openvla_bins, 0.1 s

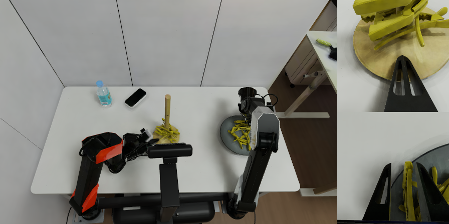R 442 30 1061, 56 25 79, 2 95 -32, 25. L -57 142 1023, 74 -25 62, 58 70 -41, 0. Camera 953, 2 -54 -84

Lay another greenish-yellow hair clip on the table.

128 128 128 128 128 128 67 128 128 128 128 128 128 0
